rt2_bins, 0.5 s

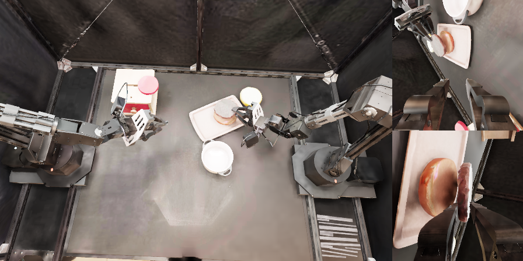R 206 -154 65, 48 77 -43, 22 36 90, 15. L 96 110 157, 47 -64 -61, -29 54 -79, 25. Camera -199 -5 871, 37 0 -93, 4 -100 2

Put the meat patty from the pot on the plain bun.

0 126 126 128 129 127 127 133 128 128 128 128 128 128 150
